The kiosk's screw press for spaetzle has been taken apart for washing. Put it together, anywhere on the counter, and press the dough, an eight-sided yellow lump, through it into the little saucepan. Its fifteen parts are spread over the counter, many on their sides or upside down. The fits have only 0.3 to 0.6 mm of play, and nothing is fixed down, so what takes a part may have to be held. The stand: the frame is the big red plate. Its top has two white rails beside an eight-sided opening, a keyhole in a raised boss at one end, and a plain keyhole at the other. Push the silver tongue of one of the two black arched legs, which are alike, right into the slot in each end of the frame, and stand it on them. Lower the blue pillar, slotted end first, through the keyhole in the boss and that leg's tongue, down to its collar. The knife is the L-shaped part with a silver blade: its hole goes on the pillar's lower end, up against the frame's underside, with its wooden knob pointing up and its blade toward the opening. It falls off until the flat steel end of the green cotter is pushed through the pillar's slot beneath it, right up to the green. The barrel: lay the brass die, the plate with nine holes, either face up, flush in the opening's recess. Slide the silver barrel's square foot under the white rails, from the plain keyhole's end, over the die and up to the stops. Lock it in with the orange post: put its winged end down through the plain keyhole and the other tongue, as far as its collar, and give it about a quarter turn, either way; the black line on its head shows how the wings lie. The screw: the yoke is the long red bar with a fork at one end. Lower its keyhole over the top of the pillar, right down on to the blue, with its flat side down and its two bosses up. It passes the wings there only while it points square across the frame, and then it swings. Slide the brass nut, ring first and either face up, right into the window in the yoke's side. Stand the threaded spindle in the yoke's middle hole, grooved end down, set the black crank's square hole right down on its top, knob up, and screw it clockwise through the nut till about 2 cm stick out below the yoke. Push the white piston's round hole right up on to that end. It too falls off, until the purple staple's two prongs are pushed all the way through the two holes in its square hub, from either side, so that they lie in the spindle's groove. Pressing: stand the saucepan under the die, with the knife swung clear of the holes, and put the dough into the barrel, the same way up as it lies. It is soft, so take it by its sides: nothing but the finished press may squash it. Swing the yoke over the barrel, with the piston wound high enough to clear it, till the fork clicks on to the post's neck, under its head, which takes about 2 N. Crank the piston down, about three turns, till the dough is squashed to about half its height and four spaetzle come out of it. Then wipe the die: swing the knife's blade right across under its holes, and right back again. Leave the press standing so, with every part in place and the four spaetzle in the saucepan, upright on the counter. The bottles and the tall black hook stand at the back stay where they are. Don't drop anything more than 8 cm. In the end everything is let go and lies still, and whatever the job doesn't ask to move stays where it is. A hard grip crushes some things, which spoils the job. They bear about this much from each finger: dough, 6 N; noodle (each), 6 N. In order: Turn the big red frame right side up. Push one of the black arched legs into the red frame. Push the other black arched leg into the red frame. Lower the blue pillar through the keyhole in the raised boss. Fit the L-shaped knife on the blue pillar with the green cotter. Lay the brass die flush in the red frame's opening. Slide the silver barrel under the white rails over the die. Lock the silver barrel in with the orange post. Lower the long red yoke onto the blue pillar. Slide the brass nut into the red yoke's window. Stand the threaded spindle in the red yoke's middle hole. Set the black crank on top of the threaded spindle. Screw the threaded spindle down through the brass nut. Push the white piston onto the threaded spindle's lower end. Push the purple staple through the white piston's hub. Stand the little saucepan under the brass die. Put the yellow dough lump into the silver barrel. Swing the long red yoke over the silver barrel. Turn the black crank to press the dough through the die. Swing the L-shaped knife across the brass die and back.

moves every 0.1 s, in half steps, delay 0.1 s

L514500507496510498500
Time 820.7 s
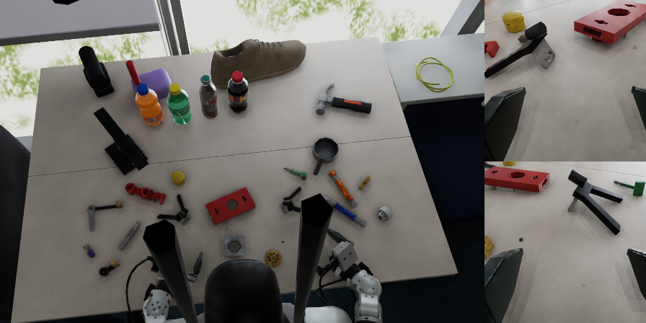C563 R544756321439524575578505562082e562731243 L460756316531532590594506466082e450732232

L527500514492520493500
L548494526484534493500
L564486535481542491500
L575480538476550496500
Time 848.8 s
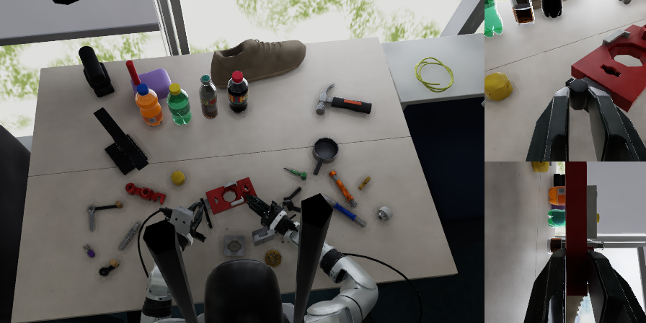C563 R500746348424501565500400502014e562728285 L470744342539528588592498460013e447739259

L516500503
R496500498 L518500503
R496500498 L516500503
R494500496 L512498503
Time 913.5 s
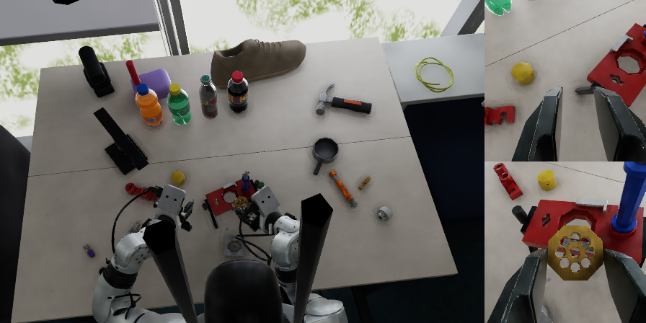C563 R496739340437553557574519564042e529737284 L463730340533558575592499461024e428717276

R492506505507490492490e518500503
R489506507509490493490e520500503
R490506505509490493490e522500506
R488504505508488495490e524500506
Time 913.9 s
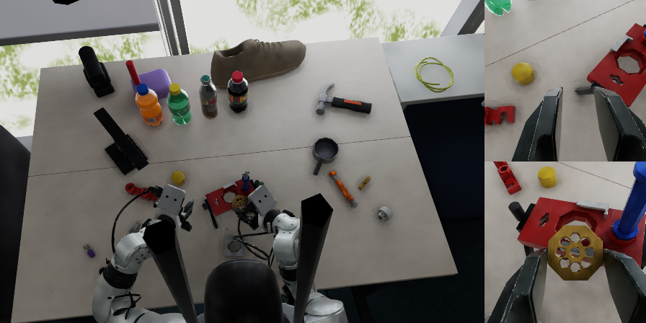C563 R495740341437553556571511570042e533737285 L463730340533558575592499461024e428717276

R488502505508490497490e524498506
R488500505510490497490e526498506
R486498505510490499490e526496506
R486496503508492501490e527496508
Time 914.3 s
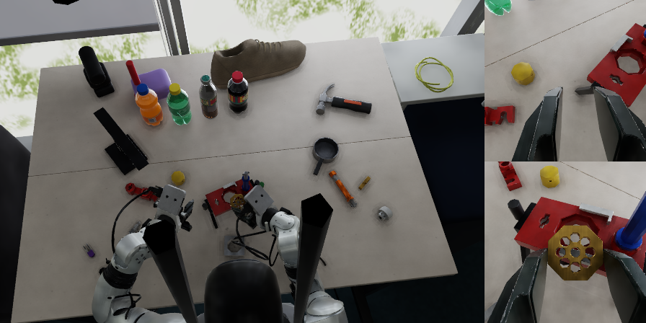C563 R493741342435552555567505574042e538737286 L463730340533558575592499461024e428717276

R486494501508494503490e527494508
R488492499506494504490e527494508
R486490499506496506490e528492506
R490490499504498506490e526492506
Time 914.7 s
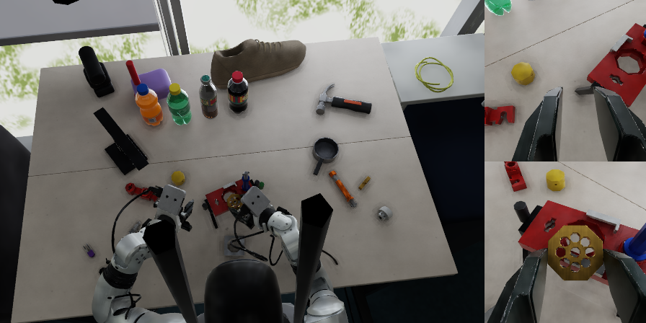C563 R491740342433550555565503576042e543736287 L463730340533558575592499461024e428717276

R492490497501500508490e528492506
R494488496499500510490e526490506
R498488496497502510490e528490504
R498488496497504510490e526490504
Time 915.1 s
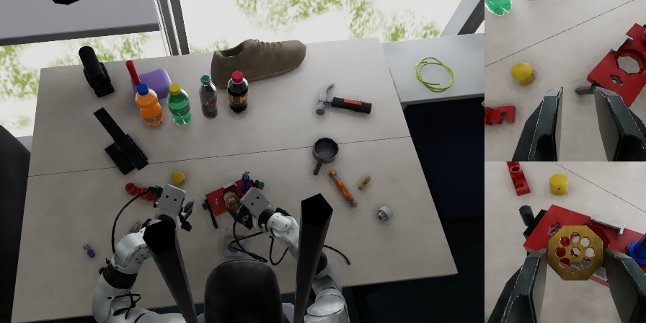C563 R491740341432548555565505576042e547734288 L463730340533558575592499461024e428717276

R502488494495506510490e526490504
R504488494493508512490e524490504
R508490497491510511490e524488504
R510490497489510509490e522488504
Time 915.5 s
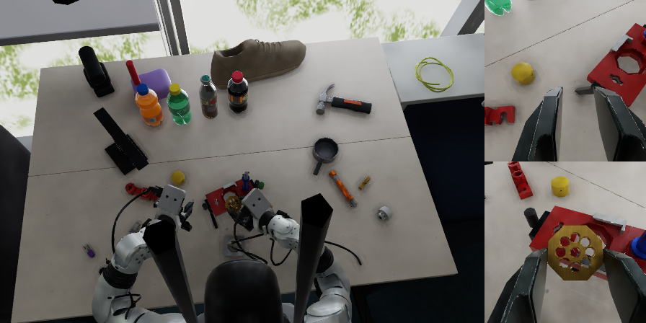C563 R491739340432547556567510573042e551732289 L463730340533558575592499461024e428717276

R512492497487510509490e520488503
R512492497487510507490e518490503
R516492499489512507490e518490501
R514494497490510505490e516492501
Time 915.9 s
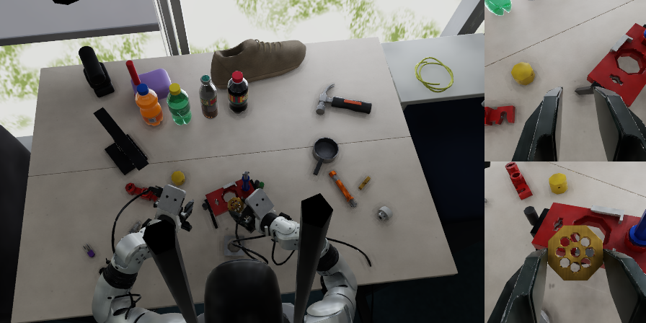C563 R493739338434550556571517569042e554731289 L463730340533558575592499461024e428717276

R514494499490510505490e514492499
R514494499492508505490e512494499
R514494501492508505490e510494499
R514494505494508504490e508496499
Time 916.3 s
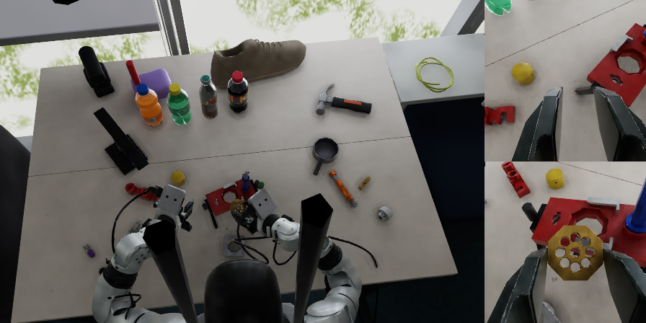C563 R494739337435552556573521565042e556730289 L463730340533558575592499461024e428717276

R512494505496506504490e506496500
R509494509500506502490e506498500
R509492509502506502490
R508492507
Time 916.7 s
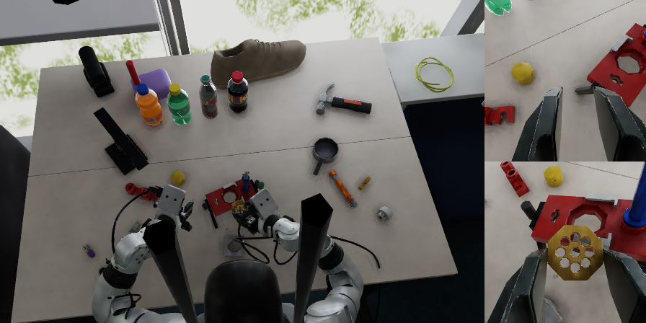C563 R495739337436553556574522564042e557729289 L463730340533558575592499461024e428717276

R508492507
R506492506
R506496504
R504498502
